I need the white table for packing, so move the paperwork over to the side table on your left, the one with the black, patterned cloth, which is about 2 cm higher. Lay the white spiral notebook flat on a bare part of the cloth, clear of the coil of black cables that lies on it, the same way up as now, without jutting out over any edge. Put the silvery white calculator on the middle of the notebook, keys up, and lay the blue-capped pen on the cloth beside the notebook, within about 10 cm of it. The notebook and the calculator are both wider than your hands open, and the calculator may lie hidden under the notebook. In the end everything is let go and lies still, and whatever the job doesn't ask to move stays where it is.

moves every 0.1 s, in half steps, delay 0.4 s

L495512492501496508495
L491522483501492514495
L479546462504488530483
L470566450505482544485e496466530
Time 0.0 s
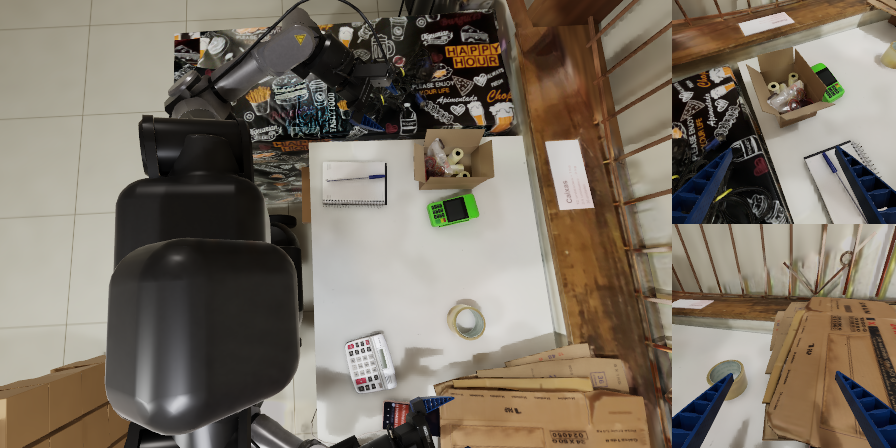C580 R569698170592528527528501404101e446691174 L535697351576559473467500406101e427672342

L465576435506480551477e515460543
L461582435508480553484
L463580433508482553476
L469574434506480553484e600488537
L471570434506480551477e613468544
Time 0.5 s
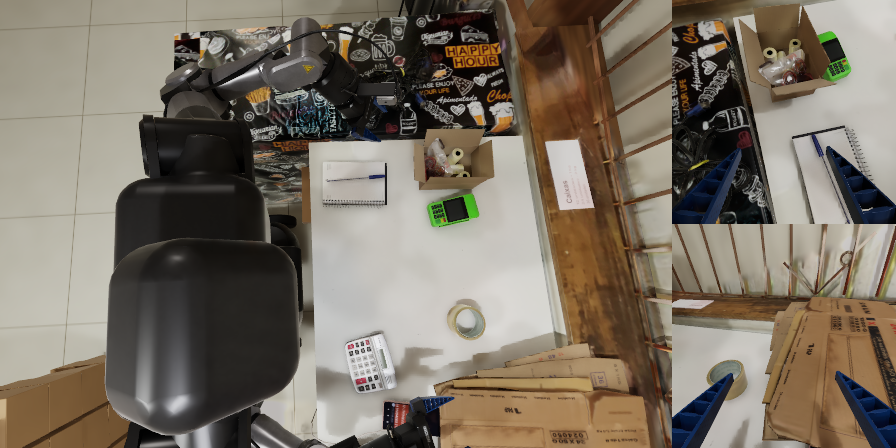C580 R569698170592528527528501404101e446691174 L531708344562577484481495402080e428669345

L468572444509482549485
L477552460507490537487
L486532475504494524494e571470513
L495514490501496510500
L498504498
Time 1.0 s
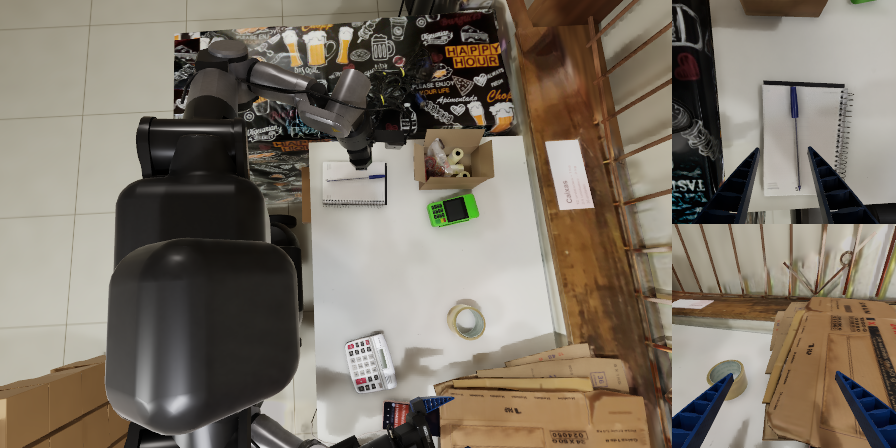C580 R569698170592528527528501404101e446691174 L521728328521598497506496400044e447664354

hold
hold
hold
L498506500
L498512500
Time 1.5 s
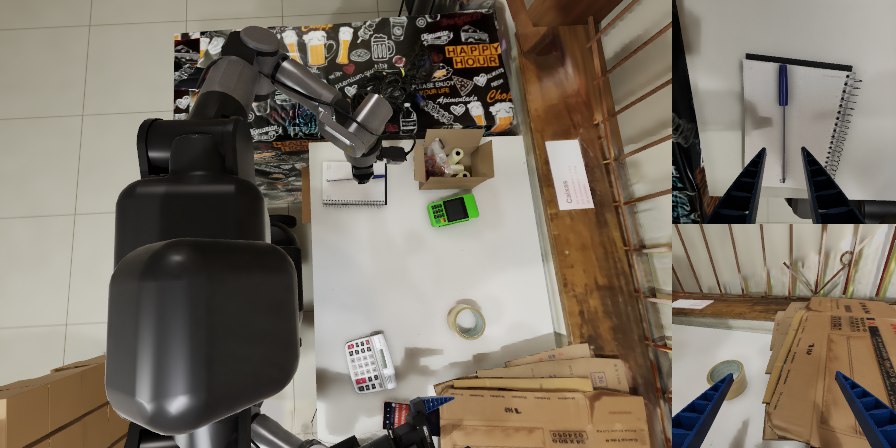C580 R569698170592528527528501404101e446691174 L518734323507600500511499401035e460659357

L496528500502502500500e510486507
L496540498e512484507
L494544504
L496544502
L494532498500502502495
L494522498500502502495e512486505
L500510498e514482507
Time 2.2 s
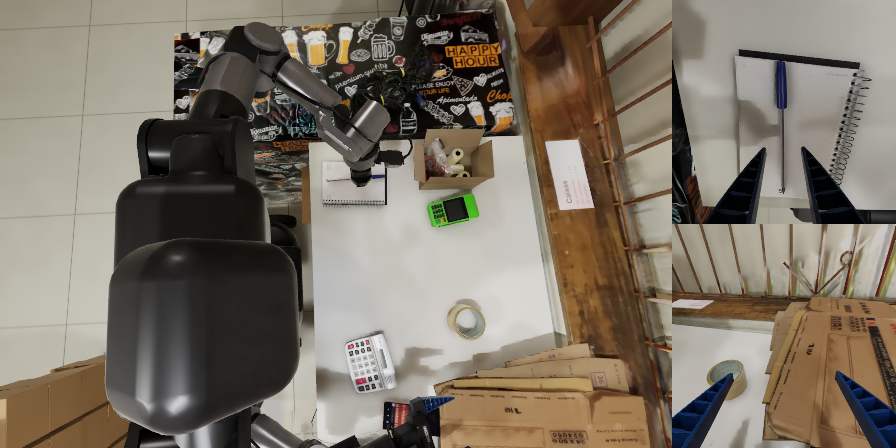C580 R569698170592528527528501404101e446691174 L518740323507600501511500401035e461657358

L500502504
hold
hold
hold
hold
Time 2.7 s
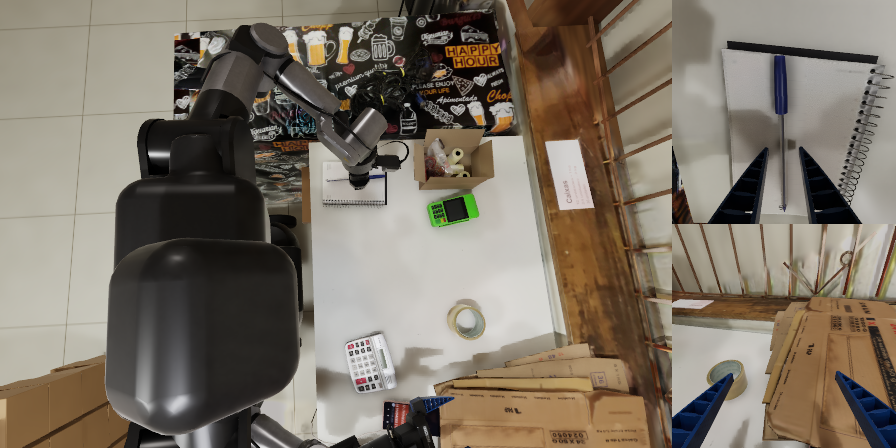C580 R569698170592528527528501404101e446691174 L517746323506600501510500400030e462657358

L500502500
L500504500
L502506500
L502508500
L502508498e510488505
L500506498e510486505
L500504502
L500506500
L502506500
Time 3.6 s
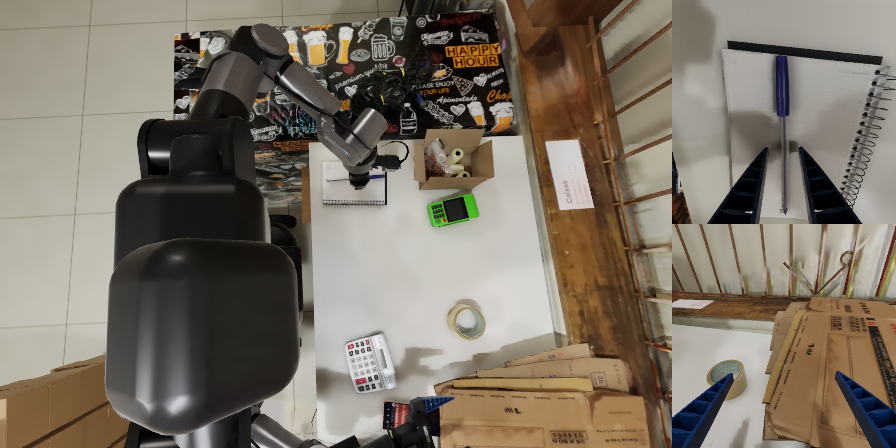C580 R569698170592528527528501404101e446691174 L517747323506600501510500401030e463657358

L502506498
L502508498
L500500500
L500500500
hold
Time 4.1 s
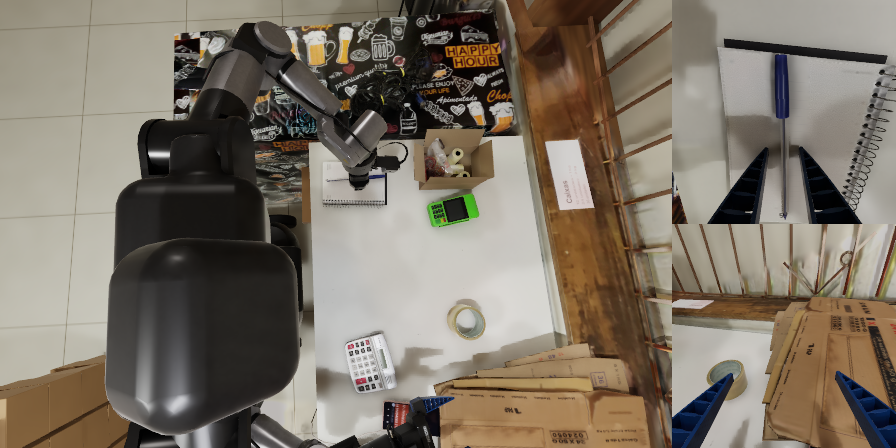C580 R569698170592528527528501404101e446691174 L517748323506600501510500400030e464656358

hold
L500502500500500500470
L500502500500500500470
L498502502500500502483
L498502502500500502495
L498502502502500500494
L498502502502500500494
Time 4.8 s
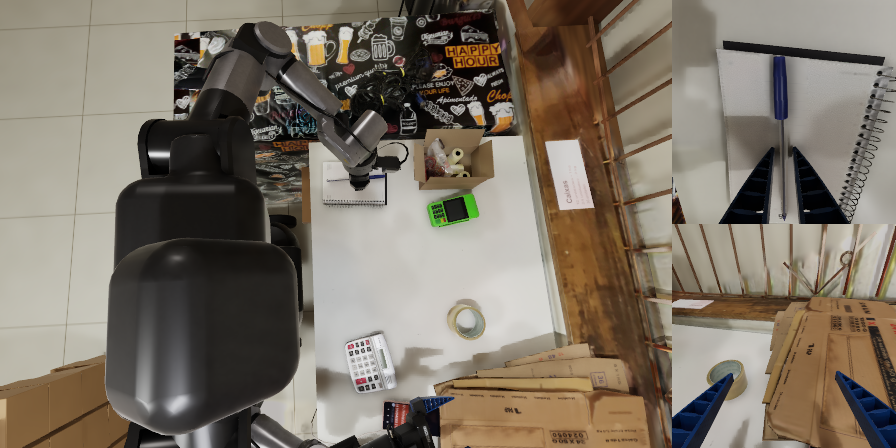C580 R569698170592528527528501404101e446691174 L517748322507600501510500400012e464656358

hold
hold
hold
hold
hold
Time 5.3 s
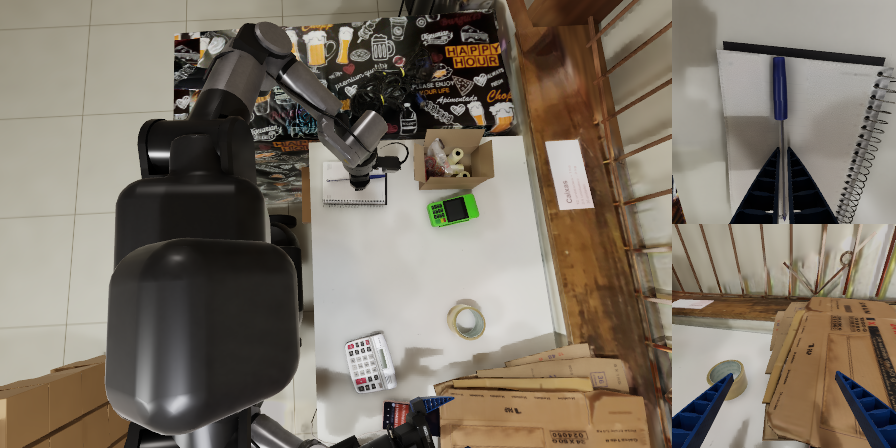C580 R569698170592528527528501404101e446691174 L517748323507600501510500400006e464656358

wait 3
L496486500
L496472500
L499442510500504500494
L501420520498510498494
L494420554500524496494
L482434579500536498494
L470450608500546500495e460368525
L465460624500554498494e463362511
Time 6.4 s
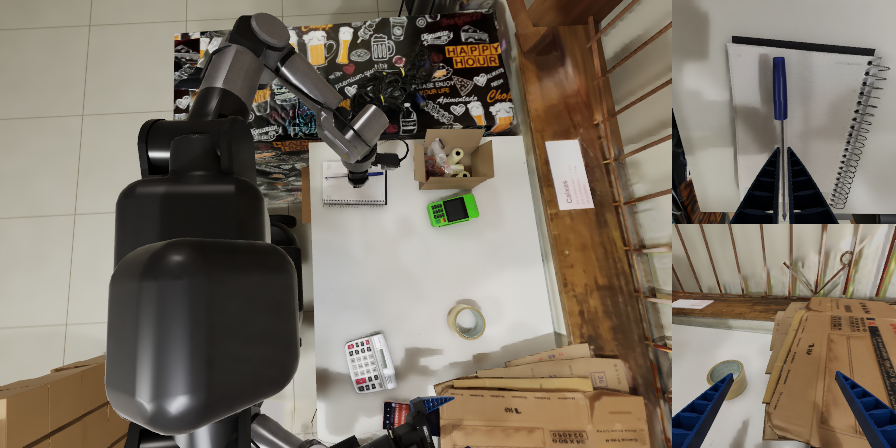C580 R569698170592528527528501404101e446691174 L516741324505600500508500400006e463650360

L460472638502552498495
L461480626502546500494
L476488584502528500494
L476496581502528500494
L484498555500524500494
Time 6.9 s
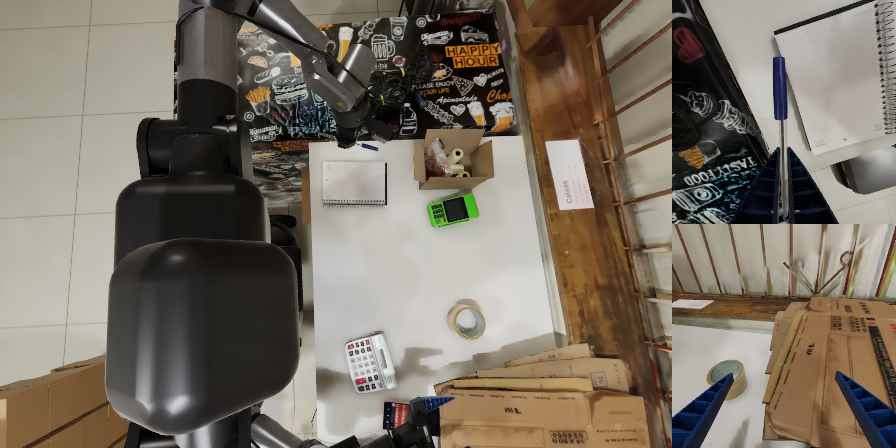C580 R569698170592528527528501404101e446691174 L509727347506600496466498406006e456622366

L478500579502524500494
L486500555498522500494
L476506584500526500494
L468516606498542498494
L463526620500538498495
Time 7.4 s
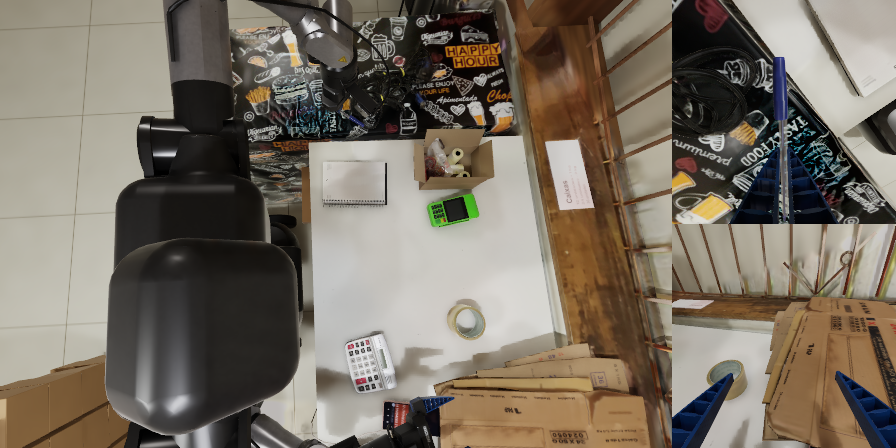C580 R569698170592528527528501404101e446691174 L503725369505600495439499421006e454611365

L470530604498534500494
L489538569498524498494
L501548542500512496495
L503556514500506498494
L504558502
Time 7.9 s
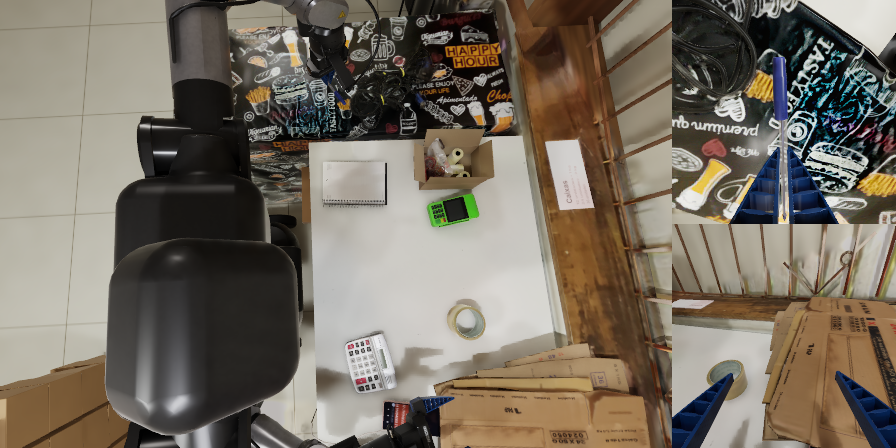C580 R569698170592528527528501404101e446691174 L494729394502600493416497445006e451621366

L506542496
L506528498
L508510501
L506504498
L504500498
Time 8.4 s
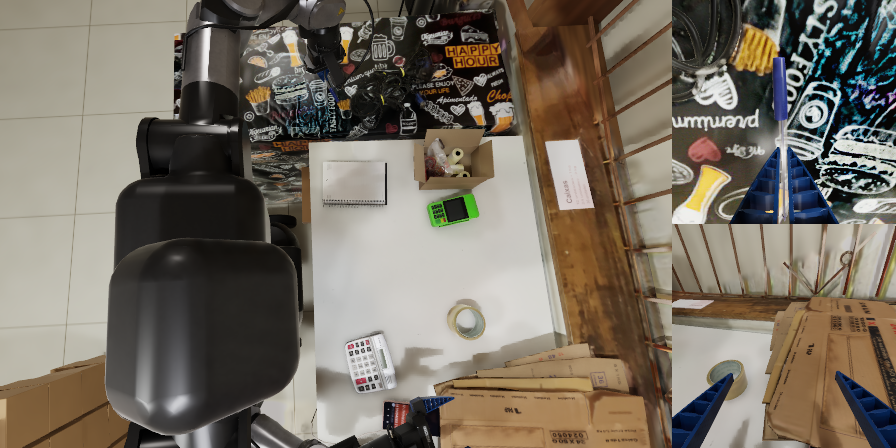C580 R569698170592528527528501404101e446691174 L492741402502600492412498453006e454638365

L504500498
hold
L504498500
hold
hold
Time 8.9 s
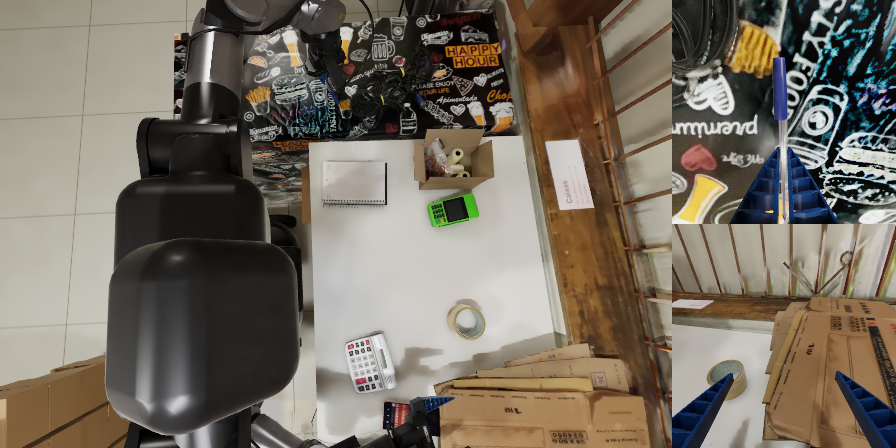C580 R569698170592528527528501404101e446691174 L492744402502600492412498453006e455641365

L502502500
L502506500
L500508500
L500510500
L498510500
L498510498
L498510498
L498510500
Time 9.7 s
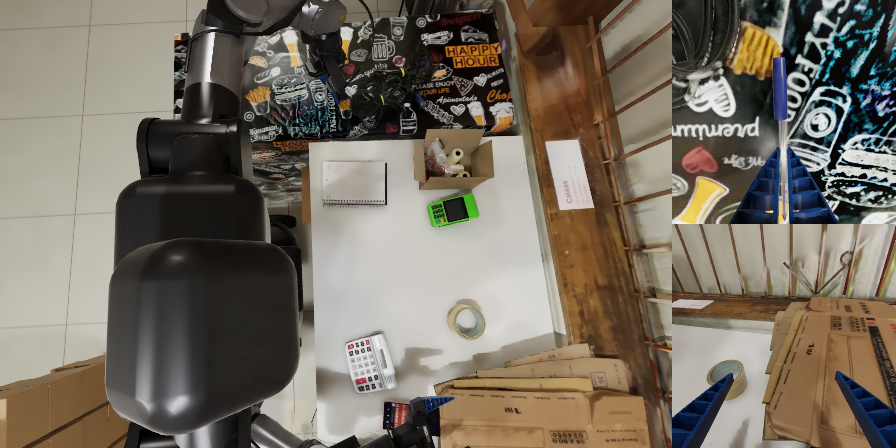C580 R569698170592528527528501404101e446691174 L493745402502600493412499453006e455641364

L498508500
L500500500
L500500500
hold
hold
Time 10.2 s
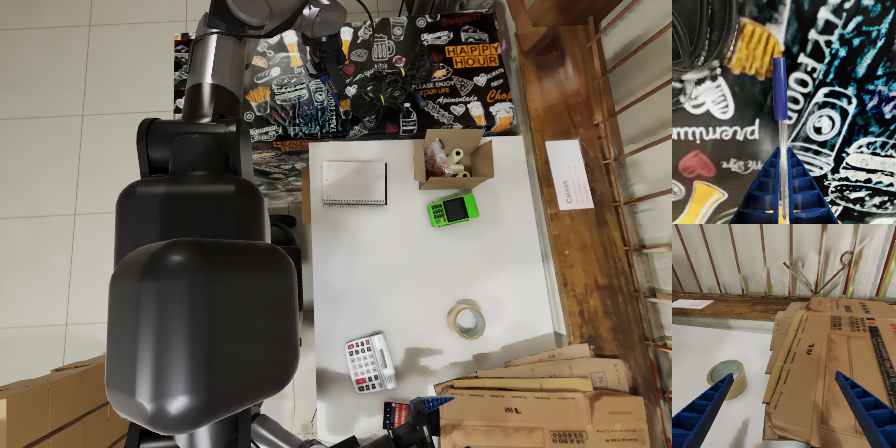C580 R569698170592528527528501404101e446691174 L493746402503600493412499453006e456643364

L496502498500500500522
L496502498500500500522
L498502500500500500517
hold
hold
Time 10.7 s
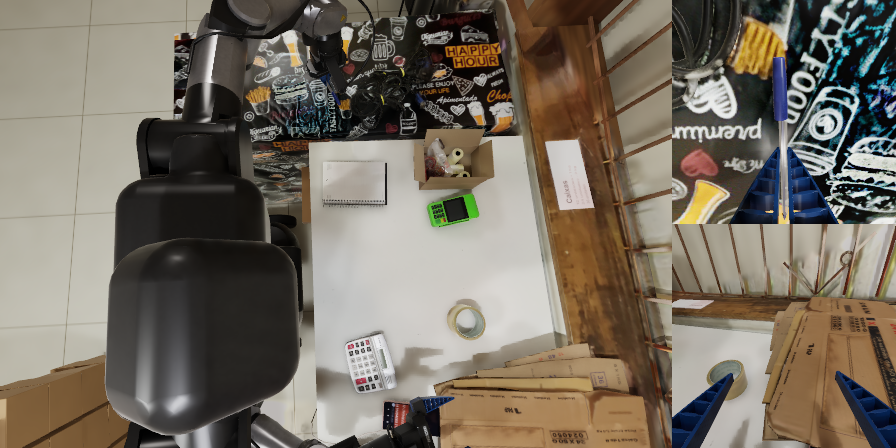C580 R569698170592528527528501404101e446691174 L494746402503600493412499453008e456643364

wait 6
R496502502496494502500 L500494500
R492504501492490505500 L500488500
R482510501481478511492e493474423 L500462502
R474514502475468514492e497464404 L500442502
R468522502469464518489 L503426490502510500500
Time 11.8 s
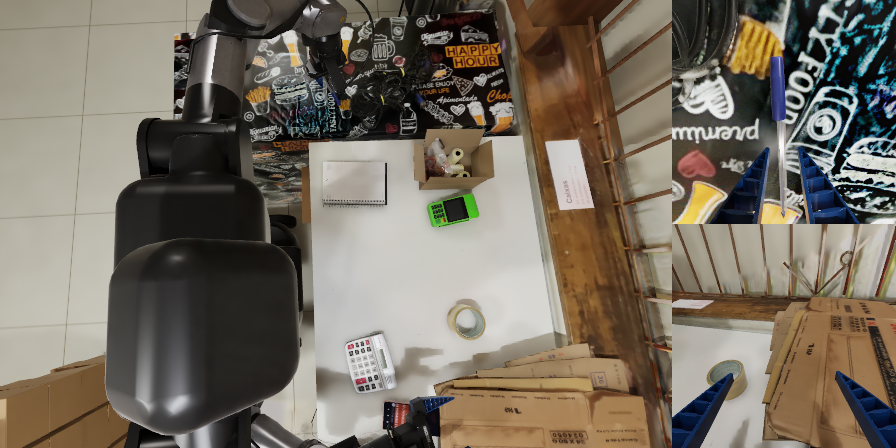C580 R569698170592528528529501404101e446690172 L493746402502600493412499453028e455642364

R470520504469464518493 L504422472502518502500
R472516504469462518490 L513440433506542504500
R472514504469460516493 L519464399508562507500
R472514502469462516490 L519478377507572509500
R472514504471462518493 L523478377508574507500
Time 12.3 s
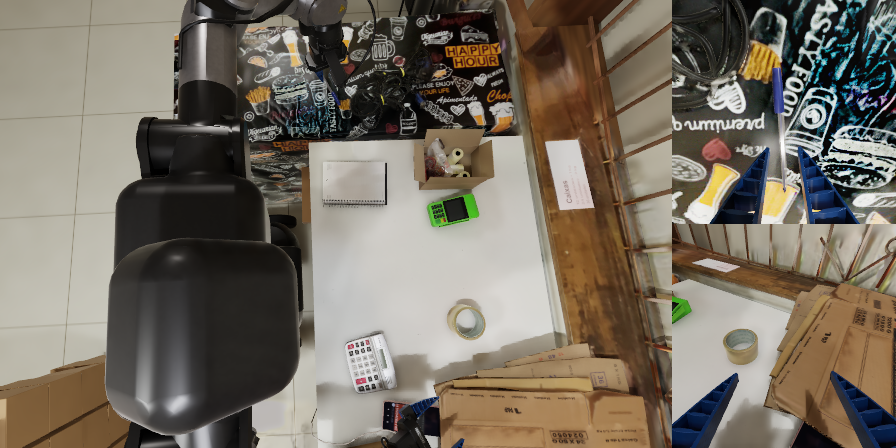C580 R563701171579545541551488415089e447684156 L494734400503600493410499457028e452632366

R472514504471462518490 L525484373508576507505
R472514502469462516493e541428435 L529486374508576505505
R472520502469462516490e539420437 L535490370506576504500
R468528496469462518493 L535494372508576505500e526592502
R468536496471464516492 L539500368506578502500
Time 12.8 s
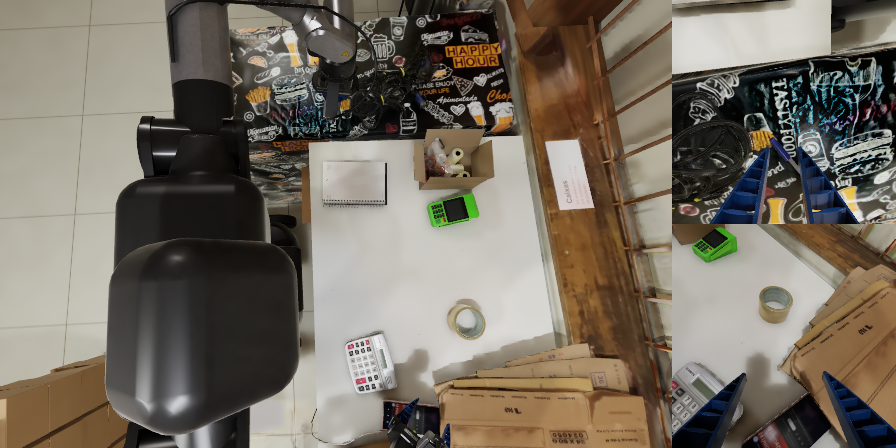C580 R555706172554568549579479443074e456673140 L500726373495600500401495512029e454616366

R470542494473466514500e542448475 L538504366506576502500
R469554490475468516500e538448477 L537508368506574504500
R467562484473468516500 L537512368506576504500e627528457
R467568484475470514500 L537514374508576505500
R469570484477472512500e534486502 L537514378510576503500
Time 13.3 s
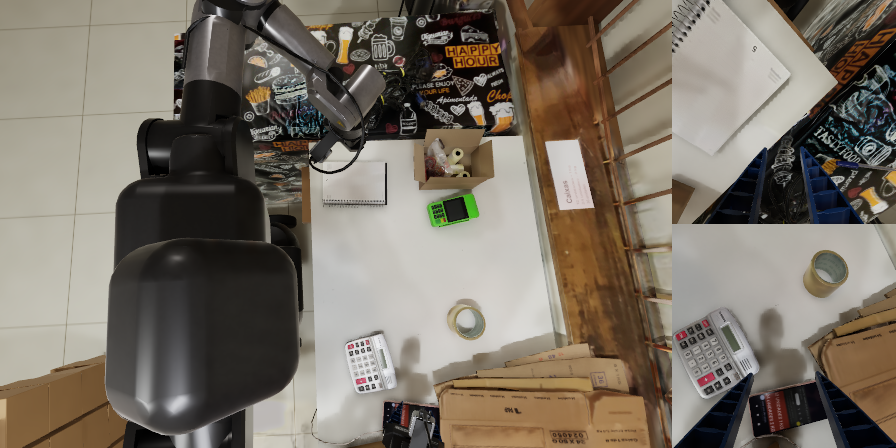C580 R548712172528586543596480478060e466659130 L507725342494599512432487572032e462632365

R469572486479472513494e536486503 L529530410508556503500
R471570482477472512494 L522546443506538500500
R481550489483480509495 L510546477504516500500e534508468
R486532497491488507500 L502536494e523490482
R494514498496494504500e514484497 L503516508
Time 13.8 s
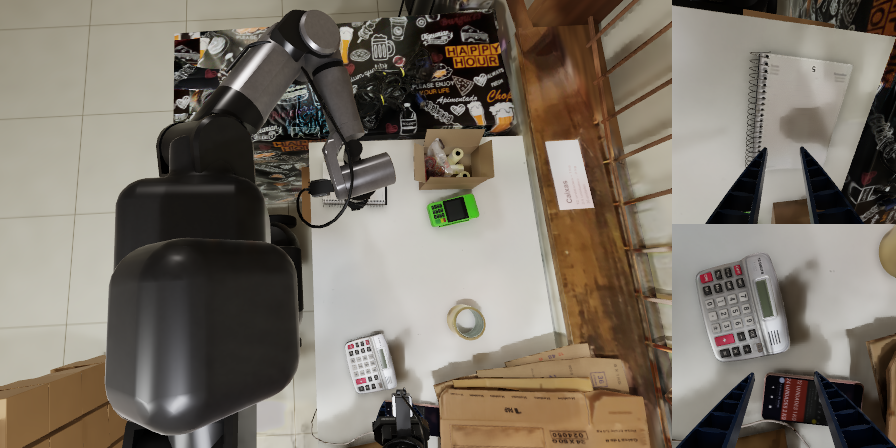C580 R539729168506596527599491508058e475653128 L515729309499598519489481598032e489642352

R498506500e510480495 L502504504
R502498494 L504500502
L504500502
L504500502
L504500502
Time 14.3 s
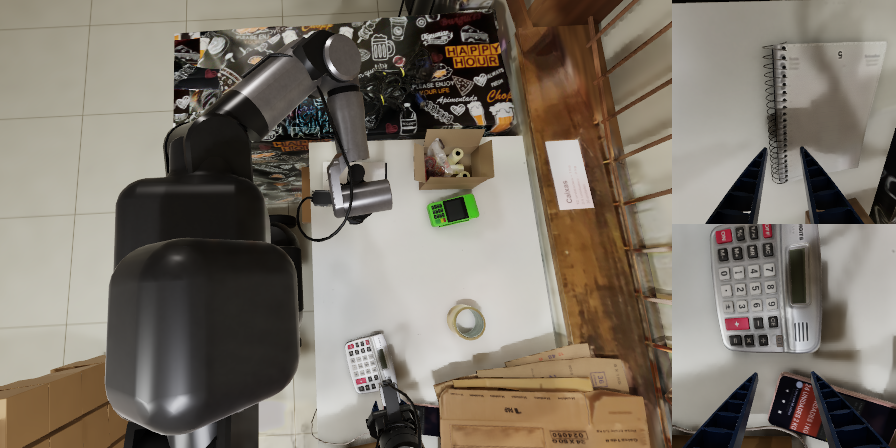C580 R535738166497598518598499521052e480653130 L517738304501598521501479598032e497644345

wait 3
R498508502 L500510502
R496514504 L498518504500502500500
R491528507 L494536504
R487540509502502500500e500506502 L494548504e513500489
R489544509e504506504 L494540504e517492487
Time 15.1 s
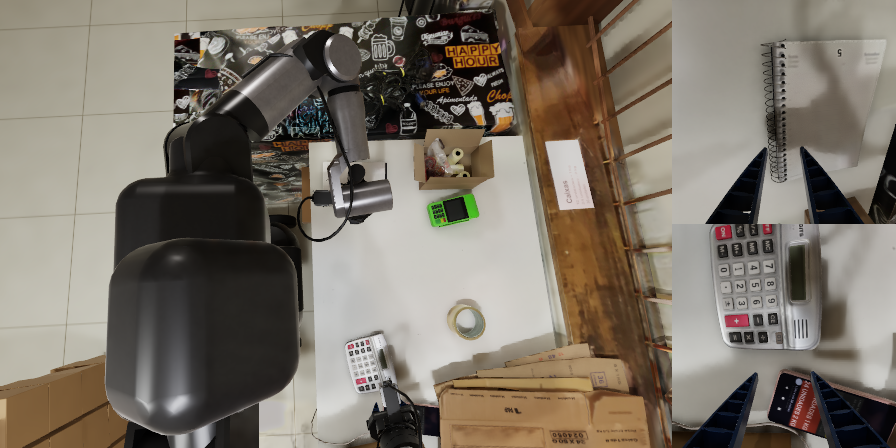C580 R536738165497599517598499521052e481652130 L518738304502598522501478598032e497644345

R494540502 L500522506
R500528502 L500510502
R498520504
R500510502 Le508486497
R498504502 Le510486497
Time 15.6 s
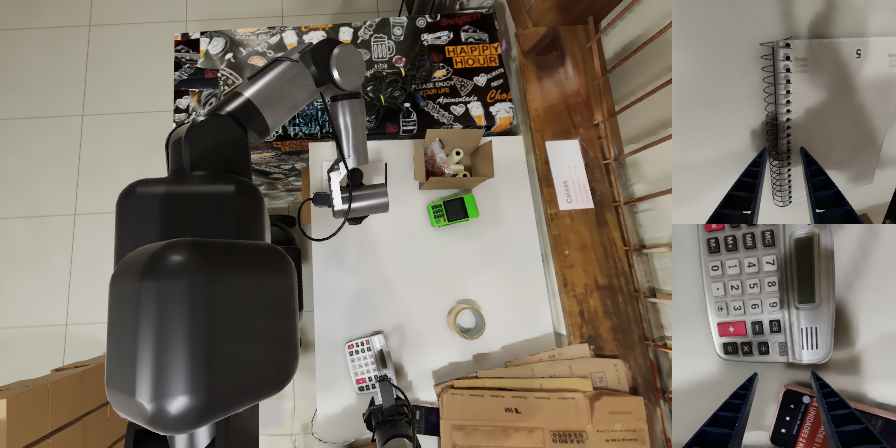C580 R534746167498598518598498520052e481653130 L517746305502598521502479598032e499645343

hold
hold
hold
hold
L500502500
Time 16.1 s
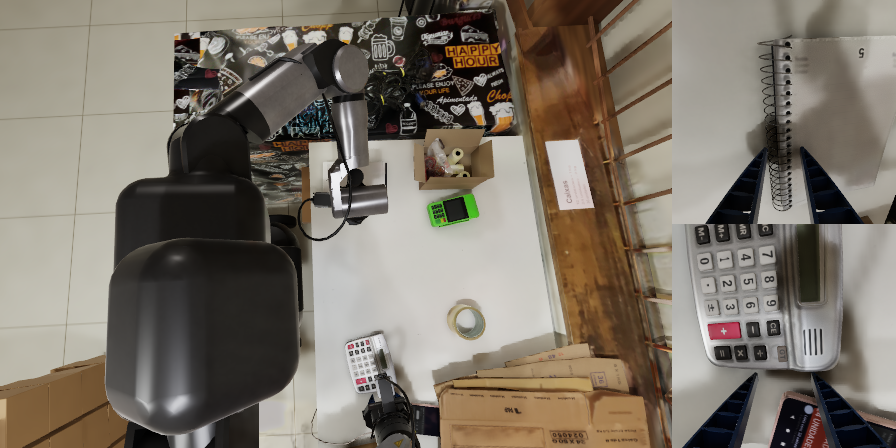C580 R534749167498598518598499520052e481655131 L517747305502598522502478598032e500644342

L500506498
L500508500
L500508500e511490493
L500508500e511488493
L502506500
L500508502
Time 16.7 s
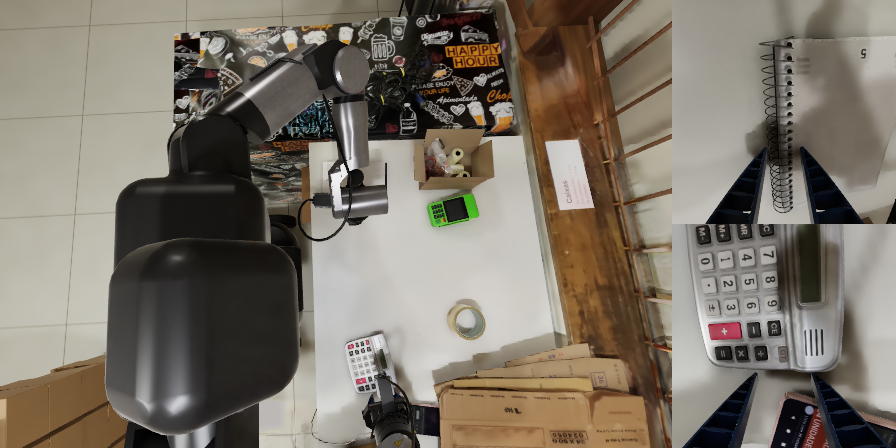C580 R534749167498598518598499520052e481655131 L517748305502598522502478598032e501644342

L500500500
L500500500
hold
hold
L500500500500500500467
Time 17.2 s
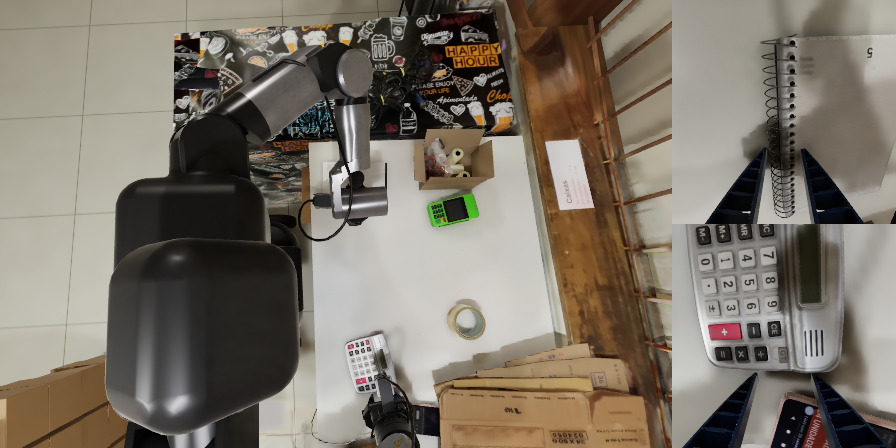C580 R534749167498598518598499521052e481655131 L517749305502598522502478598032e502644341

L500500500500500500467
L498502498498500500477
L498502500500500500479
L500502500500500500481
L500502502500500500482
L500502504500500500483
L500502504500500500484
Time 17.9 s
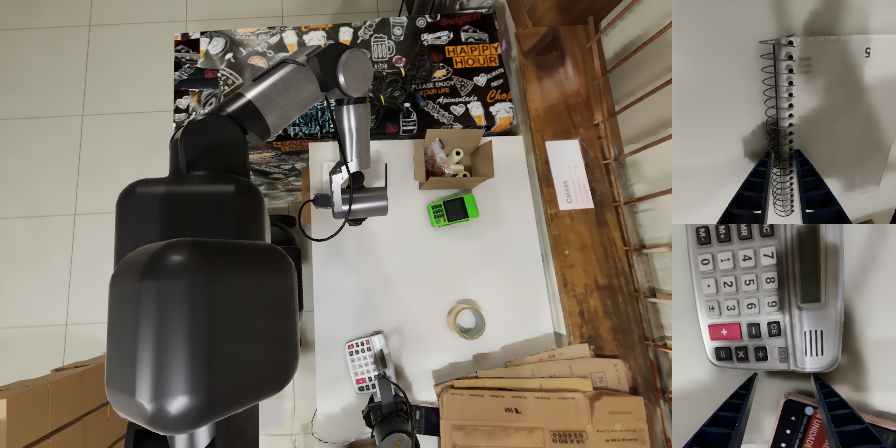C580 R534749167498598518598498521052e481655131 L517749304502598522502478598020e502643341

L500502504500500500484
L498504504
L498504504
L500502504
L500502504
L498504504
L498504504
L500502504
L500502504
R500500504 L498490506
R499500508 L498478506
R497500518 L493450514500494500490
R492502524 L493428520500490498490
R483502541506498502500 L485432547500472498490e473434542
R476500554510500503500 L477446567498458498490e456434551
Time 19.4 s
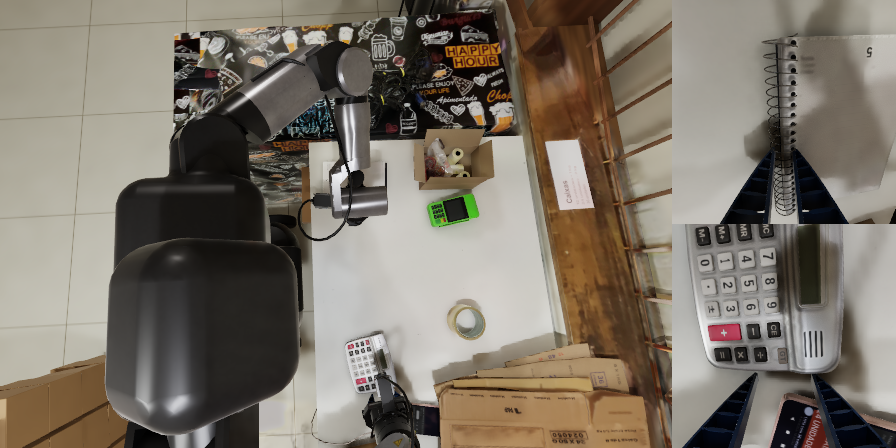C580 R534749167498598518598498521052e481656132 L517748305502598521502479598016e501642342

R471500562512500505500 L470458588500448498490
R470502562514500505500 L465464594498440498490
R470502562514500503500 L463466596498438498490
R470502562512502503500 L463466596498438498490
R471502562512500505500 L461470595498438498490
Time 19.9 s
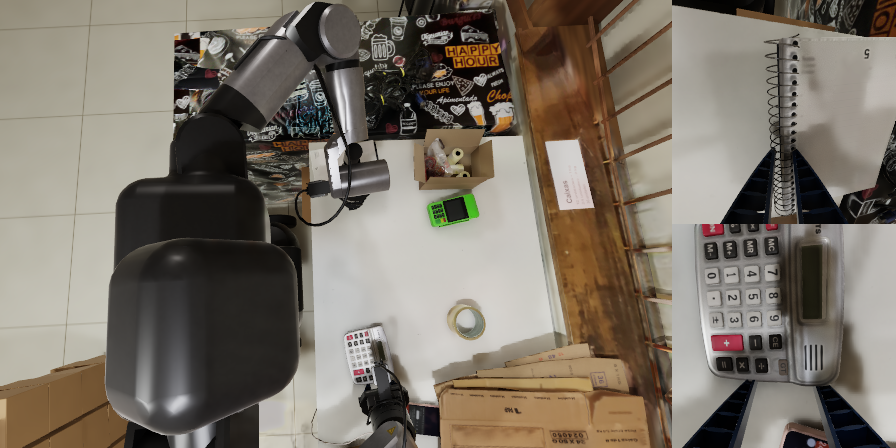C580 R531749177497597522598498520052e480658133 L512734316497598520478479595016e494629351

R471502562514500505500 L463472602498438498490
R471500562514502503500 L461478603498436500490
R470500562512500503500 L460484607498436500490
R470502562512500503500 L456494611500436498490
R471502564512500503500 L454498615500436498490
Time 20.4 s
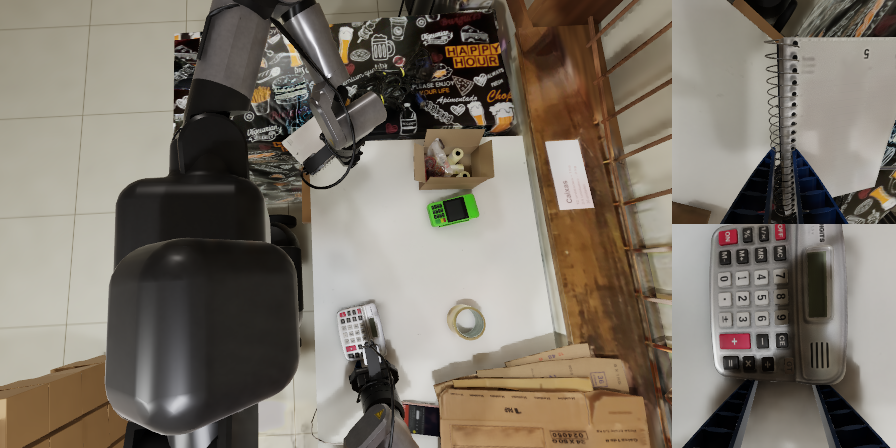C580 R525749192495594533598499520052e479662135 L502726339488598514431482570016e473616362

R470502562512500505500 L450506617498436500490
R471500562514500505500 L451512621500436500490
R471500562514500503500 L447518623500436500490
R470500562512502503500 L447522623500438500490
R470502562512500503500 L450526615500442502490
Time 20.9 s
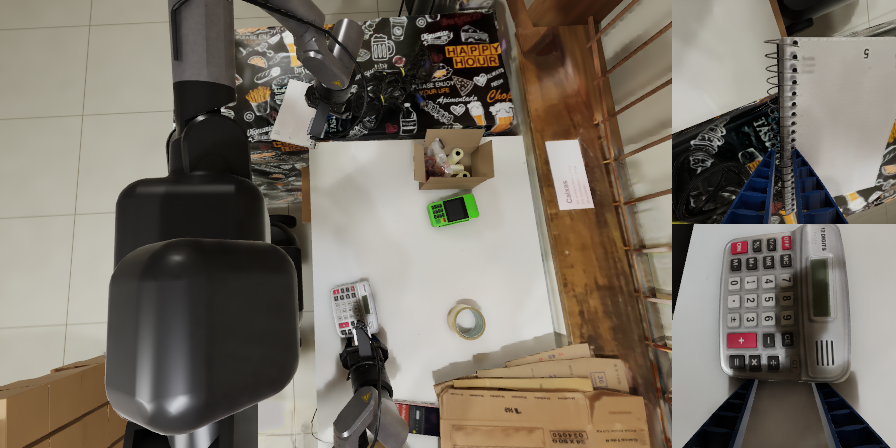C580 R518749208493590543598498519052e477667138 L492723366485599503404485523016e458608364

R469502564512500503500 L452528607500446502490
R471502562512500505500 L462536580500460502490
R469500564512500505500 L470544556502472502490e510570505
R471500562512500503500 L482550525500486502490e504564502
R470500562512500503500 L487552509
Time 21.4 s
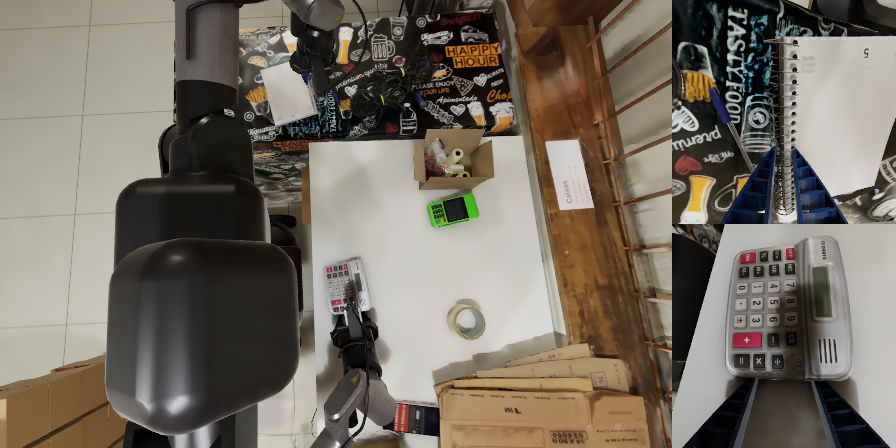C580 R512750224492585553598498518052e474672142 L481729394487599492406485470016e459613365

R472500560510500503500 L494540500
R472502558510502505500 L498526500
R479502543508500503500 L500512502
R484504525504500502500 L500504502
R493502510e489508509
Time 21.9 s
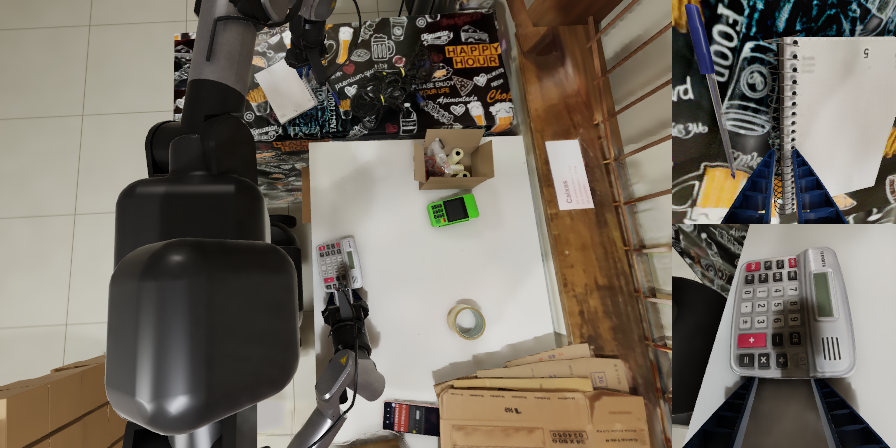C580 R505749239490579561598498518052e472678148 L476740404488599490412485454016e463627365

R496502504e492506505
hold
hold
hold
hold
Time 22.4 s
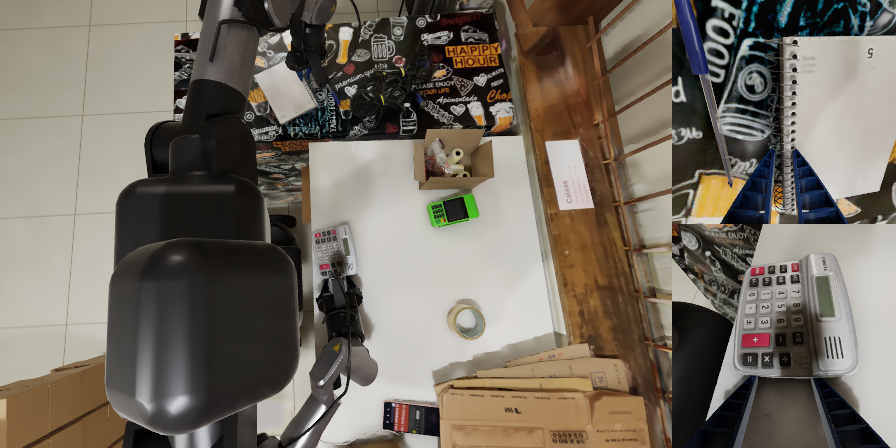C580 R502749247490575565598499517052e470682153 L476742404488599490413484454016e464630365

L500504500
L500508500
L500506498
L500508498
L500510498
L500508498
L500508500
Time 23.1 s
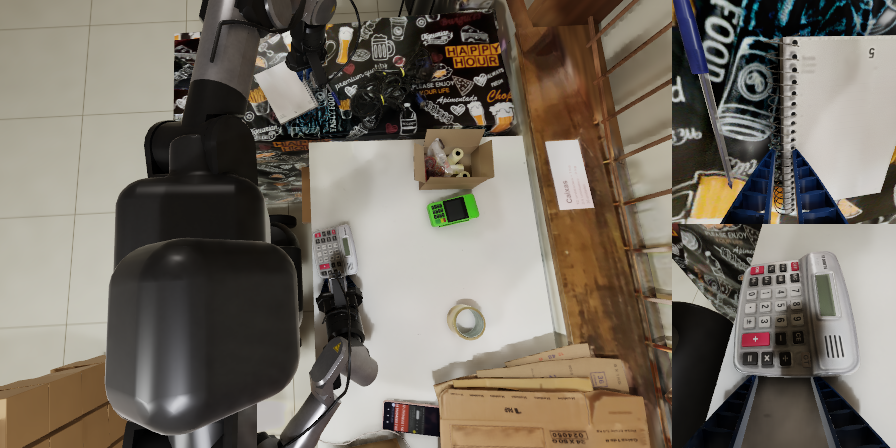C580 R502750247489575565599499517052e470682153 L476743404488599490413485454016e464631365

L500510500
L500500500
L500500500
hold
hold
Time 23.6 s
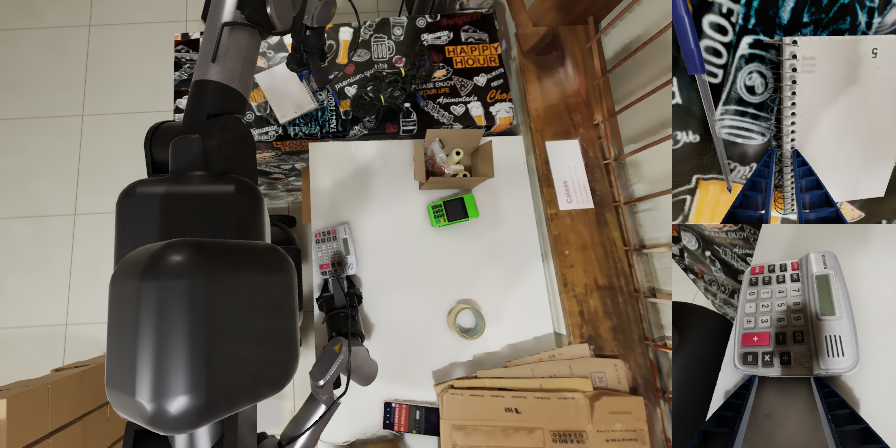C580 R502750247489576565599499517052e470682153 L476744404488599490413485454016e464632365

L500502498500500500521
L500500498500500500521
L500500498500500500516
hold
hold
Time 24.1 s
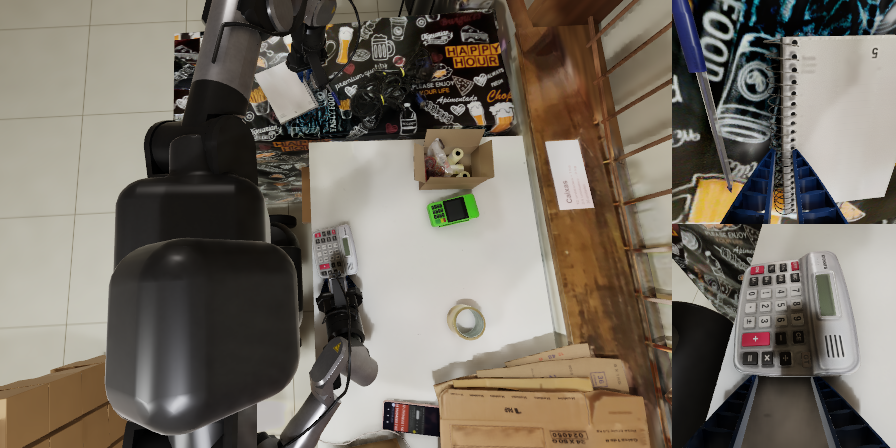C580 R502750247489576565599499517052e470682153 L476744404488599491413485454017e464633365

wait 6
R504500498 L500488500
R510500499500502500500 L500476498
R524500496500506500500 L500448496
R534500494500510500500 L501426492498498500500
R523498518504504500500 L502430474490486497500
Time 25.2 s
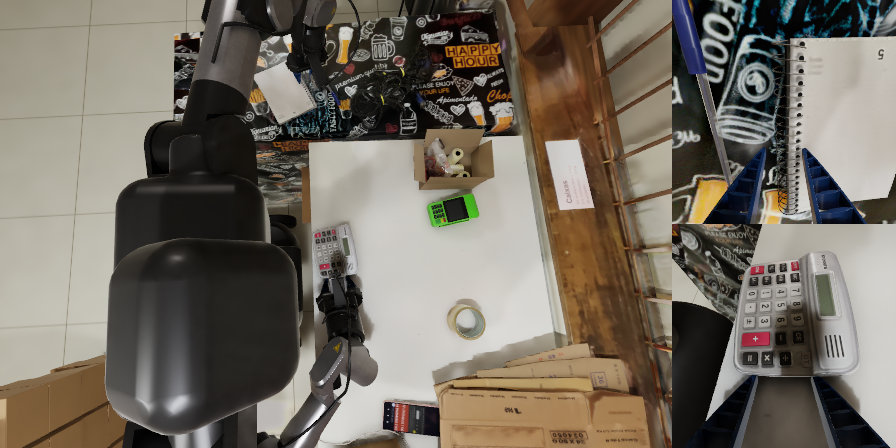C580 R502750247489576565599499517052e470682153 L476744404488599490413485454035e464631365

R507498545506498500500 L501444452480476495500
R493498564508492501500 L501466424469460492506
R487498567508490501500 L496480412462448493506
R483498569508492501500 L493490403458446493507
R483498569508494501500 L493488403458446493500
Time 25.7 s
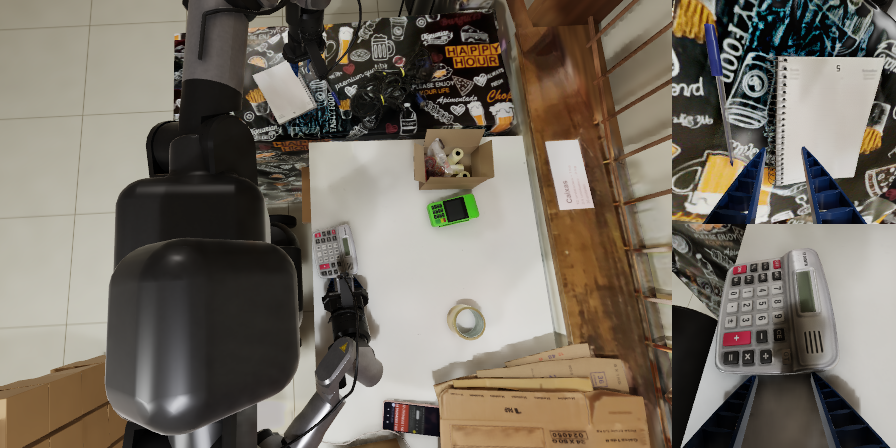C580 R506750249491575566599500514052e472683155 L476730400490598485416483449035e460620366

R481498571508496501500 L487490403458444493506
R481498569508496501500 L487490403458444493505
R479498569508498501500 L483492403458444495506
R481498567506498500500 L485492405458444495500
R477498565 L483498407458444493506
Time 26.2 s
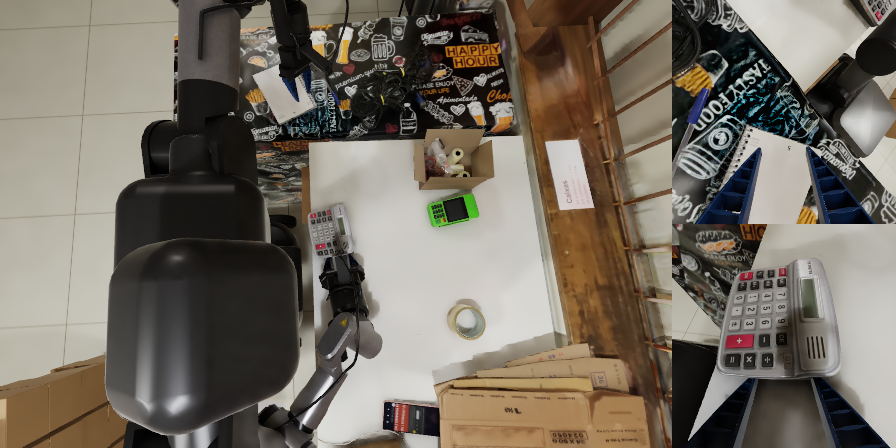C580 R502750265486570570598500520052e475687166 L477725376513587452444467424045e455618366

R479498563 L483502405456444493505
R478498561502502500500 L479508406456444495500
R480496561 L478512410458444495500e444558496
R483496545 L474518412458444495500e433568489
R490498529 L476520418460444495500
